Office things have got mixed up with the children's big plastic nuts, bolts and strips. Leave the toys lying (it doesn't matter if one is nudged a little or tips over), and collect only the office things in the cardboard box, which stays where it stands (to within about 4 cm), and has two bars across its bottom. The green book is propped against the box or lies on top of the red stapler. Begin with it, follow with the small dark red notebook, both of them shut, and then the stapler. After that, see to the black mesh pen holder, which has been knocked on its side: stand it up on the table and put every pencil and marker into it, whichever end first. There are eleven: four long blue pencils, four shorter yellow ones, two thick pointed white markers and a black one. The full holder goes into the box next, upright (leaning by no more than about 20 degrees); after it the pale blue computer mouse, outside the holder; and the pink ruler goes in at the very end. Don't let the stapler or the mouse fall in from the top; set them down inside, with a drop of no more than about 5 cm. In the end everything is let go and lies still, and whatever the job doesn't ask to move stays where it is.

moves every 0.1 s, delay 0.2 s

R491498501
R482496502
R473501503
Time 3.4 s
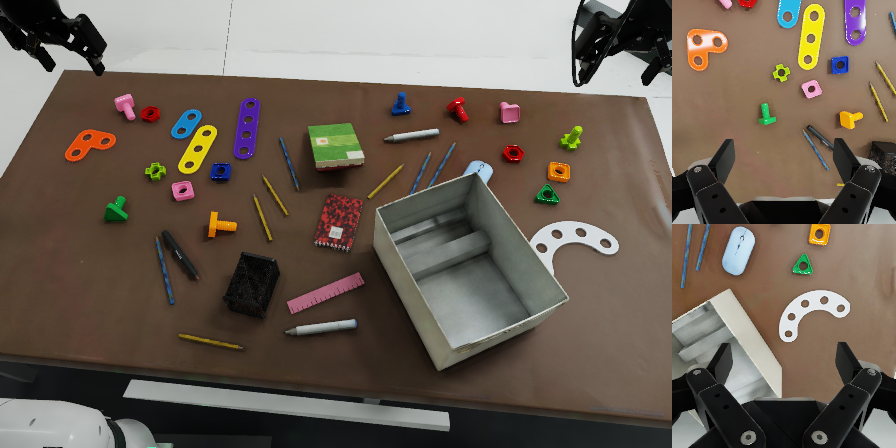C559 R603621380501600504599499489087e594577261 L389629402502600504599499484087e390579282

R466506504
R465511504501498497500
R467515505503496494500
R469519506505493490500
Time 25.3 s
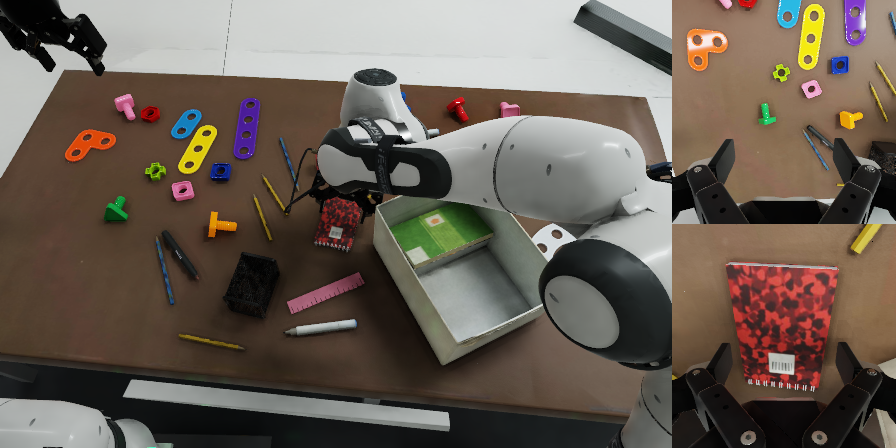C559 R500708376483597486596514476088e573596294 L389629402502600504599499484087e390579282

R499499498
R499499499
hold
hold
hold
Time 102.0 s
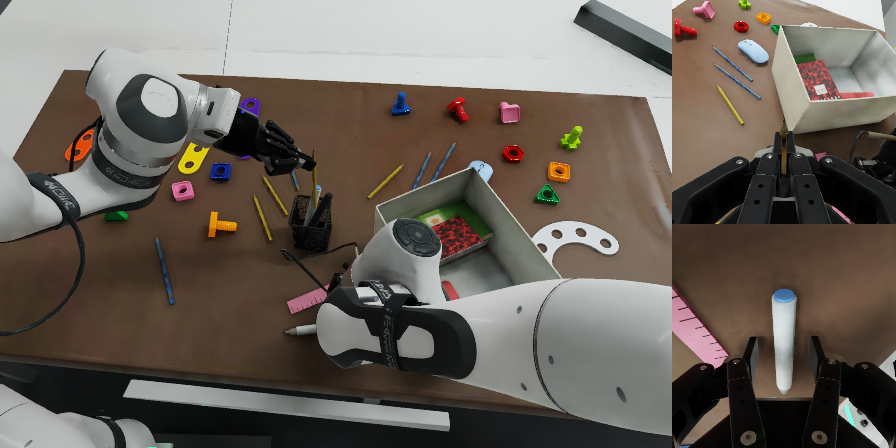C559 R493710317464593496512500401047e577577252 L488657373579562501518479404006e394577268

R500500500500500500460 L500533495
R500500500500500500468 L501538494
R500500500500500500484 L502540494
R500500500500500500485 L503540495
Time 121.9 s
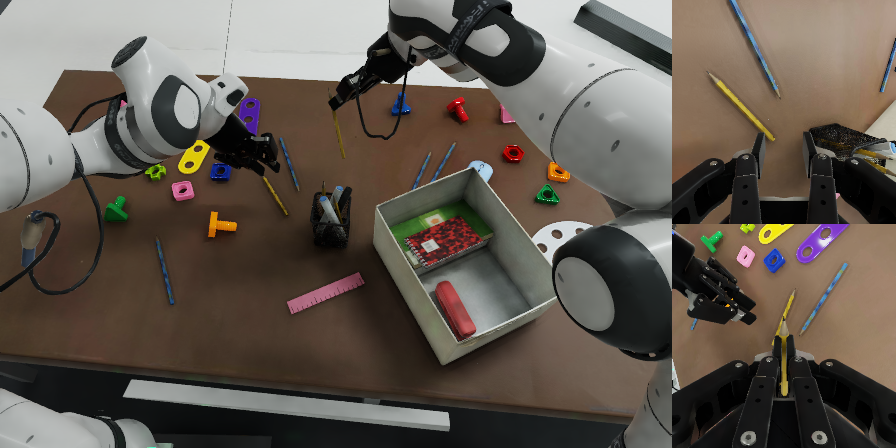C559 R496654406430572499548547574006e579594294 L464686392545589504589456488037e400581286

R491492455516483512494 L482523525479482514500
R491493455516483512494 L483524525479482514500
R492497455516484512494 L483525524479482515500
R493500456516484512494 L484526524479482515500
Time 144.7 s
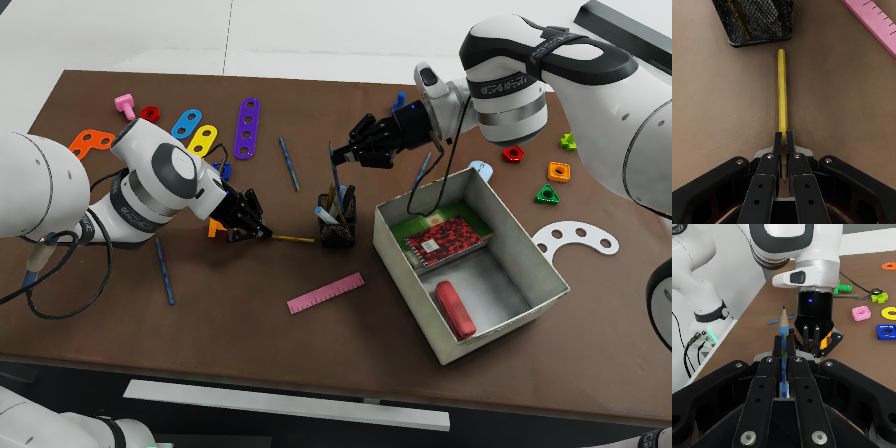C559 R498652371407527475481520596006e591585282 L461710368556582490484499401006e400581286

R507537494501501496495 L501502502
R506535495501501496495 L501491501
R506531496501501497495 L500481501
R505524497502501497495 L500476501496496501494
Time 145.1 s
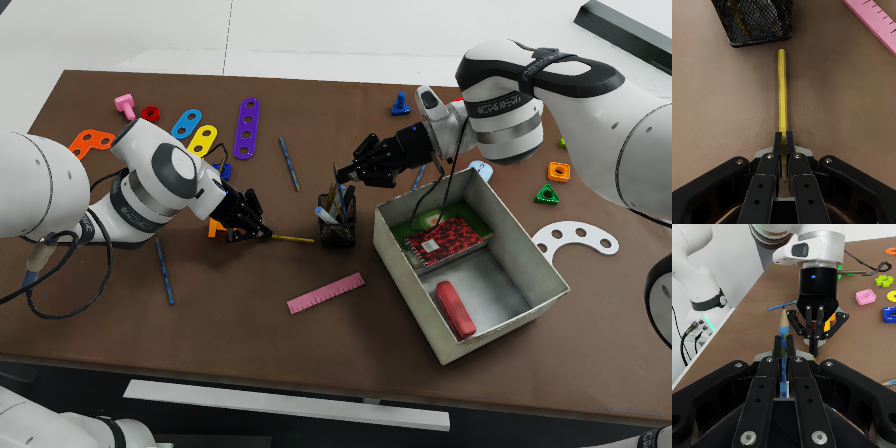C559 R499662368407529476481521596006e592586283 L461710368556582490483500401006e400581286

R504518498502500497495 L500472501492492503494
R503512499501500497518 L500468499487487505494
R502509500501501497518 L500466500483484507494
R502508500501501497518 L499466500481482507494
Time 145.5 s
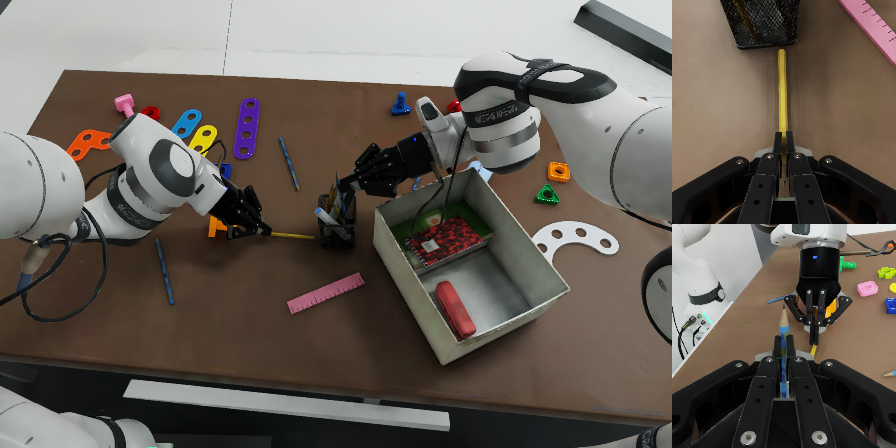C559 R500667368407529476481520596006e592586285 L461707368555583490487496401006e399580284

R502508500501501497508 L499466500480481508494
R511499501501500497500 L498468501480481508494
R519488503 L497468501480481509494
R522480504497504495500 L496469502480481509494
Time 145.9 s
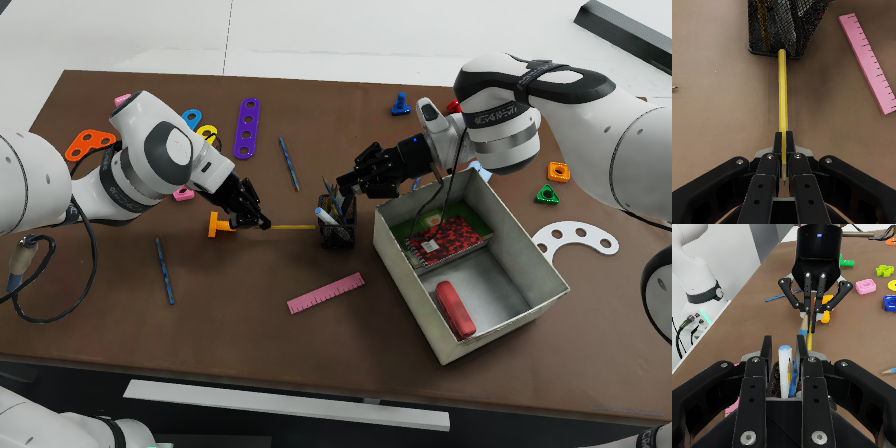C559 R500667368407529477482520596024e592586285 L462699367551585485505479402006e398579281

R523472503494507492500 L496468502480480510494
R520465501489511488500 L496469502480480510494
R517461499486514485500 L496469503480480510494
R520471505485516483500 L496470503479480510494
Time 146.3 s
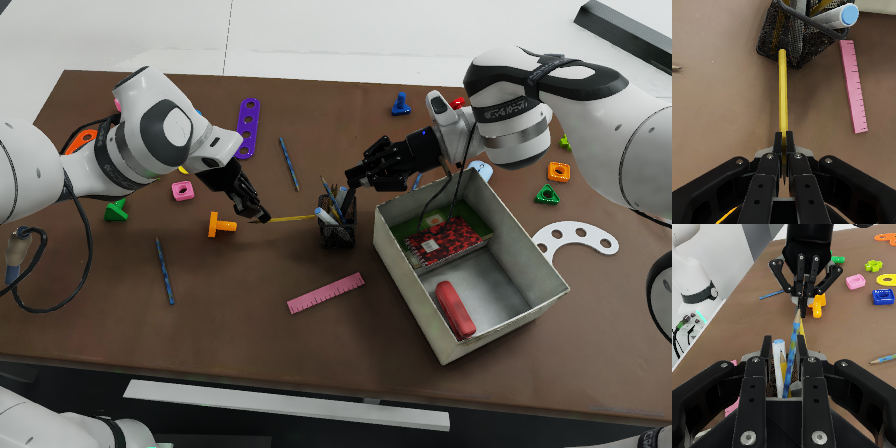C559 R504665371407532480487523596024e592585283 L462692367547585478526463411006e398579281

R525484511484518482500 L496471504479481510494
R529497517484518482500 L497472505479481510494
R531505520483519483500 L498474507479481511494
R530509523483519484500 L499476508479481511494
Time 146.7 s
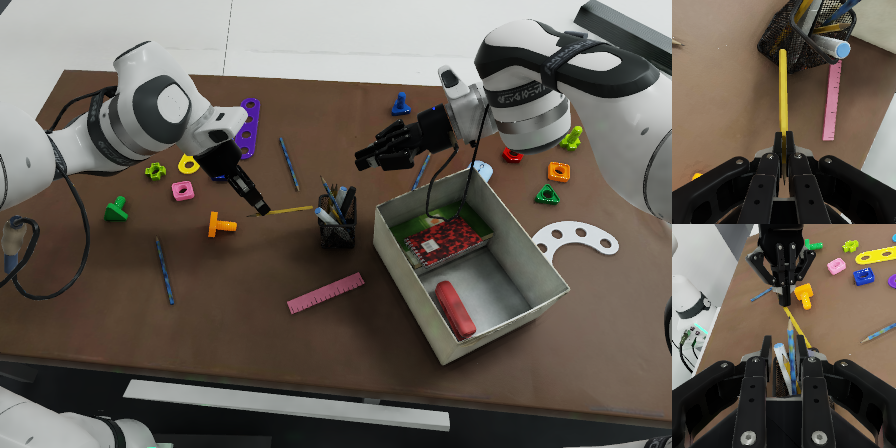C559 R509656375410543488506537593024e591582275 L463683366546584471545450426006e398579281

R529508525483519484500 L500477509479481511494
R527507526484518484500 L500477510479481512494
R525506528484518484500 L500477510478481512494
R524507529484518485500 L501477510478481512494
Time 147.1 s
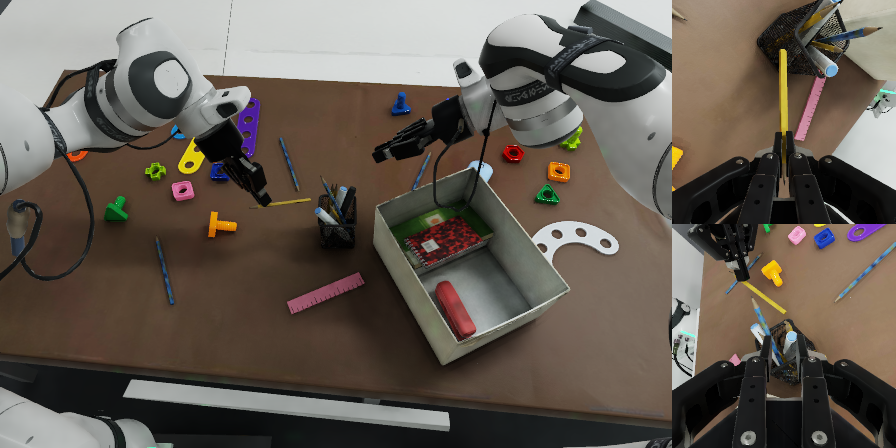C559 R518660382417555496529549582024e591581274 L465676366545582464562442447006e399580284

R523509531483519485500 L502477510479481511494
R522511532483519485500 L504477510479481511494
R522513534483519486500 L506476510479481510494
R521513534484519486514 L509475510478480510494
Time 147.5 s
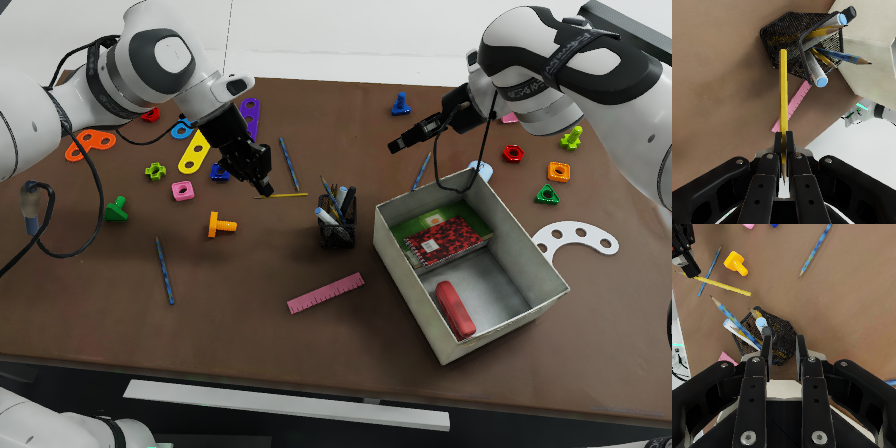C559 R526663388426568501551554567024e592582275 L467670367544579456576442471006e400582289

R521514535484519486515 L511474511478480509494
R521515535484519486514 L513474511478479508494
R521516534484519486500 L514474512478479507494
R520518532484519486500 L515475512478479507494
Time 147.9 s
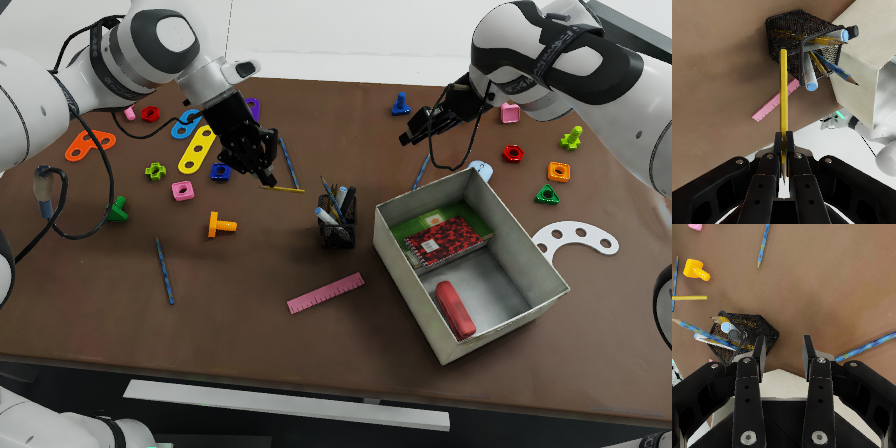C559 R534667396438578502570554547036e592584281 L469665368544575451585448497006e402584293

R520519530483518486500 L515475512478480508494
R519521528483518485500 L516476512477480508494
R518523527483518485500 L516476512477480508494
R517525526483519485500 L517477512477480508494
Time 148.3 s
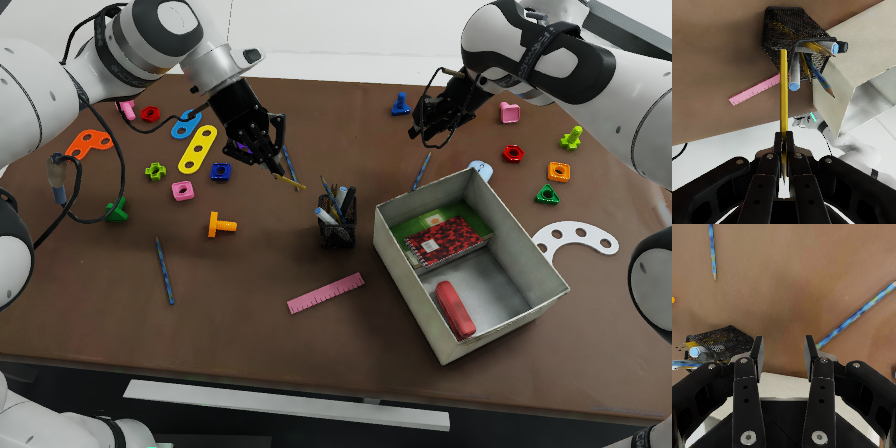C559 R541674404450586500584549525038e592589289 L474659370548569447587457523006e403586297

R516527524483519485500 L516478512478480508494
R514530522483519485500 L517478512478480507494
R513531521483519485500 L517477512478480507494
R511533519484519484500 L517478511478480508494
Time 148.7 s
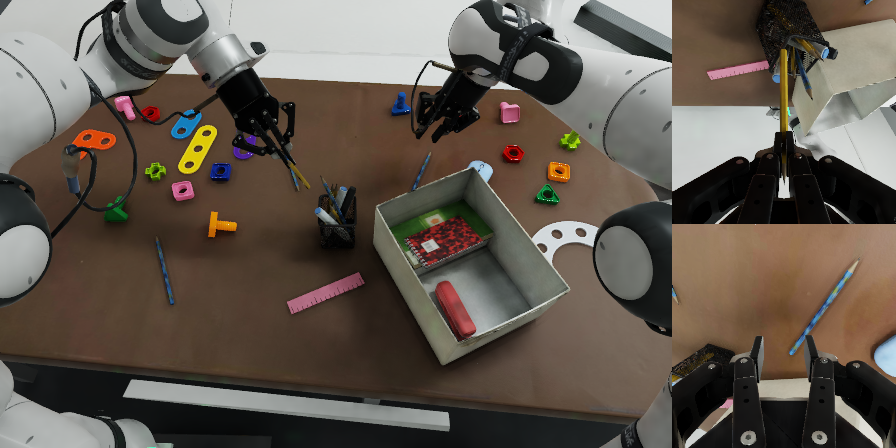C559 R546682410462592493592538502038e590597298 L480655372553563444584472547006e404588301

R509534517484519484500 L517478511478480508494
R507534514484519484500 L517480511478481508494
R505532512486518485500 L517482510479483507494
R504524511489514487500 L514485509483486505494
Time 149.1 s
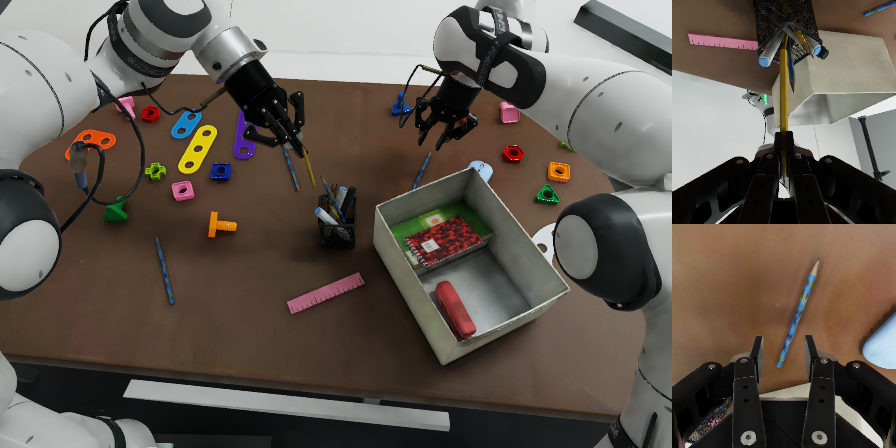C559 R549692413473595483595524480038e587608308 L486651374559558444573489567006e405589303

R503520509491512489500 L513489509485488504494
R503515507492511490500 L512492509486489504494
R503512506494510491500 L512494509487489504494
R503509506495508491500 L511495509489490504494
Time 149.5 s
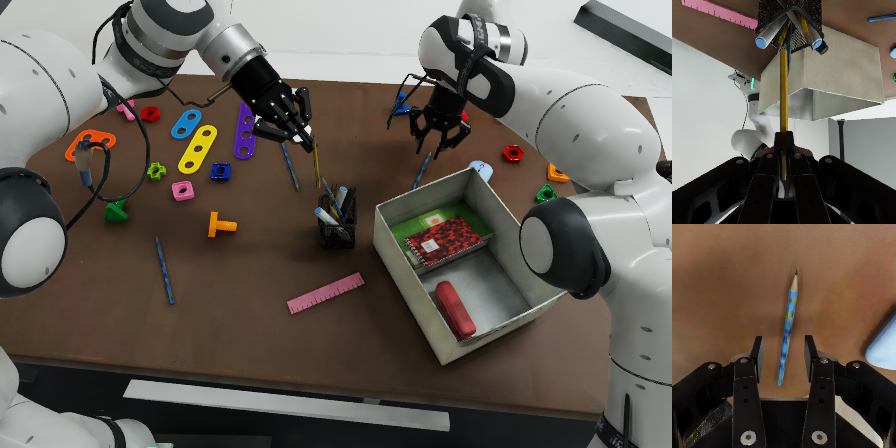C559 R550702414480595474593510465038e584620315 L489649376564553444564505577006e406590305

R503506505496506493500 L509494508491492502494
R502502504498504494500 L507496507492492502494
R502500504499503496500 L505498506491491502494
R502498502499503496500 L504501505490490503494
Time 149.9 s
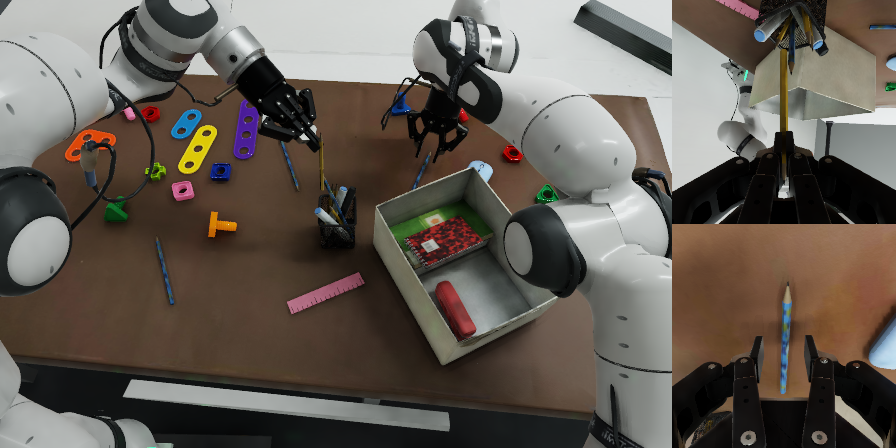C559 R550705415483594470591503459038e582628319 L492650377566551445557513581006e406591306

R503496501499502496500 L503502503489490503494
R503496500499502496500 L502501502491492502494
R502497501500502497500 L502498501494495500494
R501498501500502497500 L502495501495496500494
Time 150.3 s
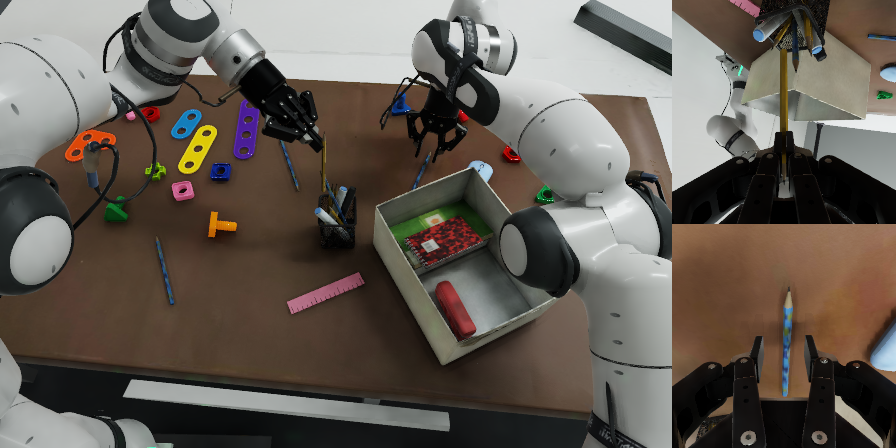C559 R550705415484594470591502458038e582631319 L493651378567550446551521583006e407591306

L502494501496497499494
L501493501496497499494
L501493501496497499494
L500495501497497500494
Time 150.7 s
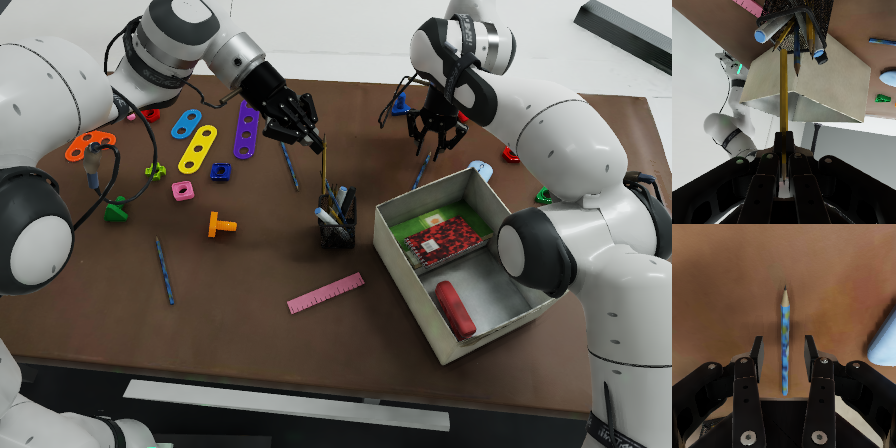C559 R550705416486594470590500457038e581632320 L493652378568550446550522584006e407591306

L500497499
L500498498
L500498498
L499498498
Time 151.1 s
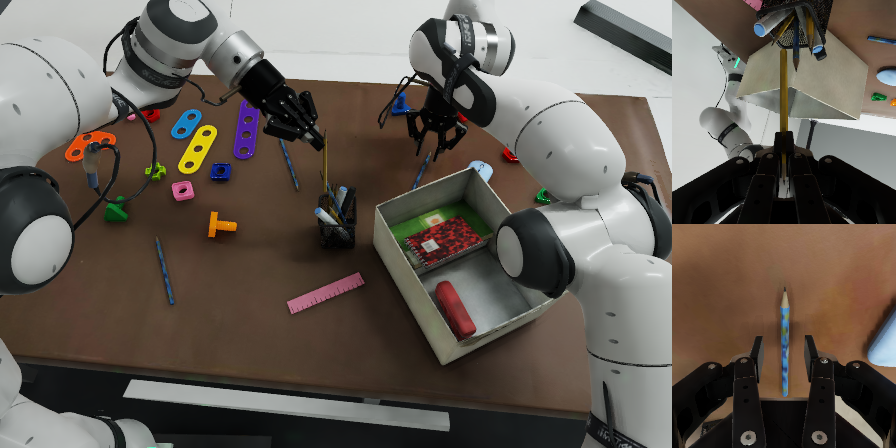C559 R550705416486594470590499457038e581632320 L493651379570548447547525585006e407591306

L499498498
L499498498
L499498498
L499498498
L499499498
L499499499
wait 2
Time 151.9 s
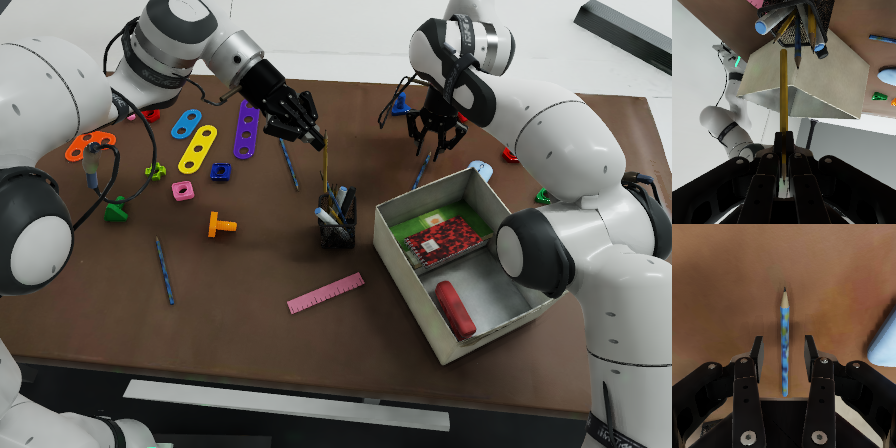C559 R550705416486594470590499457038e581632320 L494650378570548447547525585006e407591306

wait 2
R500505499 L498509495503497498494
R500511499 L496518490507493497494
R500514499 L494527487509489496494
R500517500 L493533483509487495494
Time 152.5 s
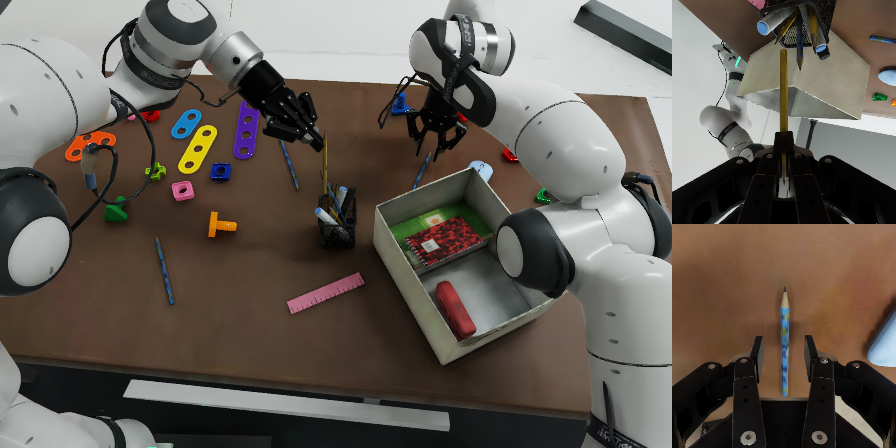C559 R551705416486594470590499457038e581632320 L493651378570548448546525585006e406590304

R499516501 L493537480506486496494
R499514502 L494538481503487497494
R499511503 L497530486502490498494
R499509503 L499526490500493499494
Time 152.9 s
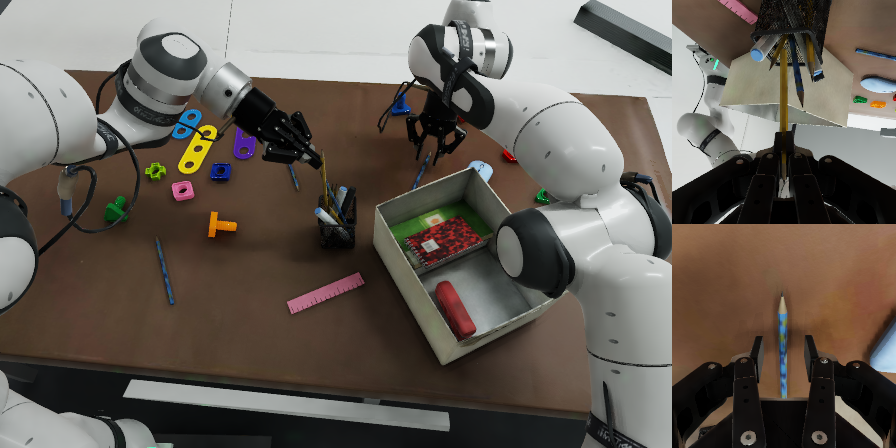C559 R551708415487594469590498456038e581632320 L492661375578548460535519592006e403585297

R499508503 L501522495498494499494
R499508503 L503520498498495499494
R499508503 L504518500498496500494
R499508503 L504514501499497500494
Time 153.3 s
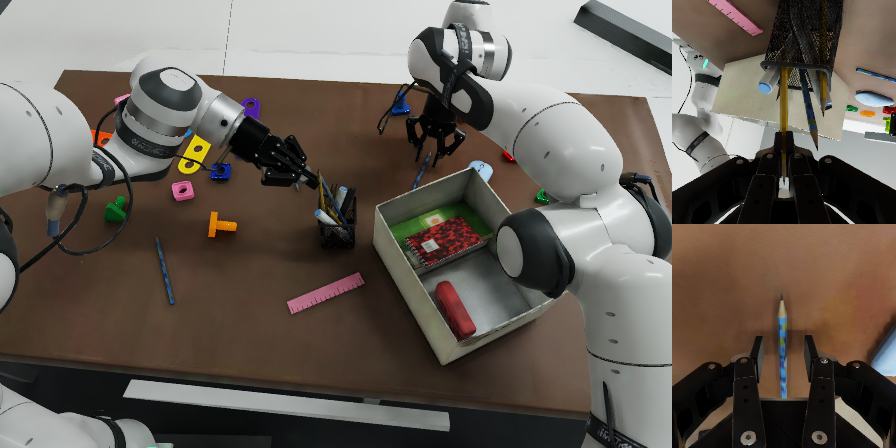C559 R551709415487594469590498456038e581632320 L490669371582546465527523593006e402584293

R499508503 L505512503500498499494
R499508503 L505511504499499499494
R499508503 L505512504
R499508503 L505514505498500499494
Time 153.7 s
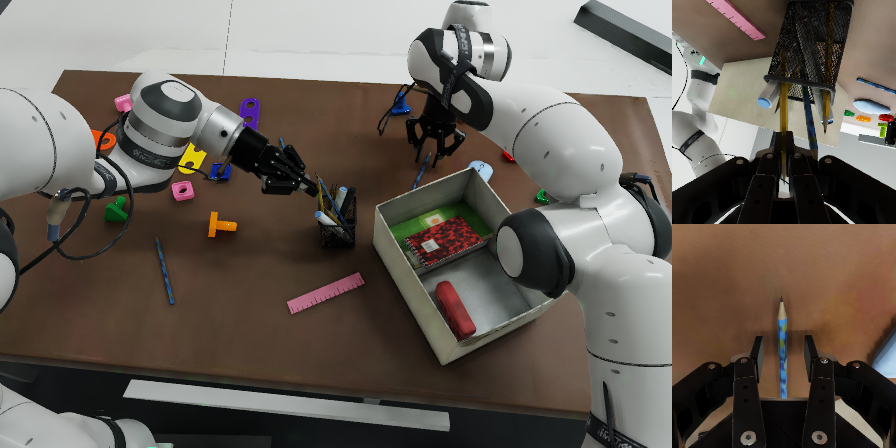C559 R551710415487594469590498456038e581632320 L490672369583544466524526593006e402584293

R499508503 L505515505
R499508503 L505512506499500499494
R499506502 L504509506
R499504501 L504505506
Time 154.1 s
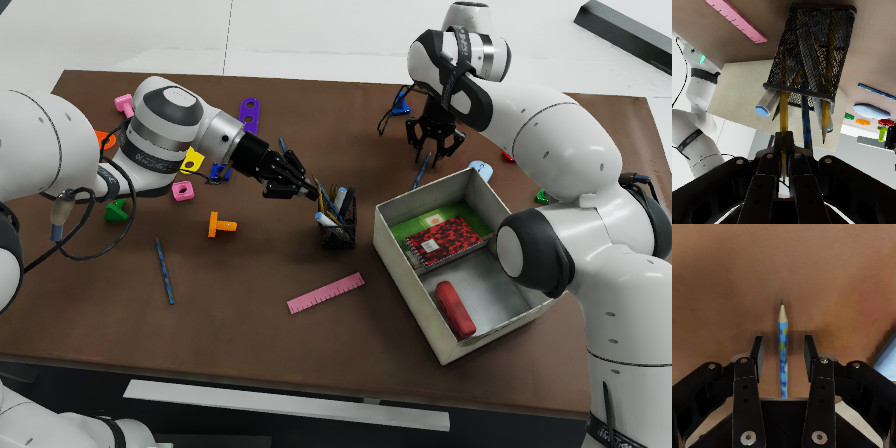C559 R551711415486594469590499456038e581632320 L490675369583543466523529593006e403584294

R499504501 L504504506
R499504501 L504503506
R500504501 L504503506
R500504500 L504503506
